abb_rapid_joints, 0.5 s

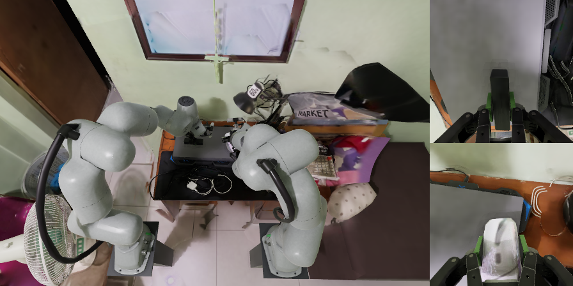R joints -115 -24 139 -149 -13 203 36, 522 -117 102, 59 15 -80, 19 -98 -5, 57. L joints -10 17 -17 -127 9 144 62, 495 90 105, 2 -2 -100, -100 8 -2, 27. Camera -153 -41 1170, 51 1 -86, 2 -100 -1
T_ROB_R: MoveAbsJ [-115.2,-23.6,139.1,-148.6,-13.5,203.5,35.8], vmax, fine, tool0;
T_ROB_R: g_MoveTo 56.9;
T_ROB_L: MoveAbsJ [-9.8,17.2,-17.4,-126.6,8.7,144.0,61.8], vmax, fine, tool0;
T_ROB_L: g_MoveTo 27.3;

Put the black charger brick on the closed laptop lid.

T_ROB_R: MoveAbsJ [-111.9,-27.7,140.0,-144.6,-9.0,202.1,37.1], vmax, fine, tool0;
T_ROB_R: g_MoveTo 17.1;
T_ROB_L: MoveAbsJ [-8.5,25.7,-14.6,-115.5,10.5,139.5,65.9], vmax, fine, tool0;
T_ROB_L: g_MoveTo 0.0;
